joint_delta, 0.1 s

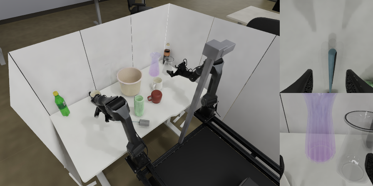R joints -16 97 -29 -25 -53 9, 415 -338 171, 96 10 -24, 11 -99 2, 99. L joints 8 109 -70 -20 66 -30, 319 285 79, -15 -34 -93, 76 -64 11, 38. Camera -351 527 1049, 57 -39 -72, -57 -82 0

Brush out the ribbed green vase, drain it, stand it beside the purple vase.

R546460550504532495501 L500500500500500500501
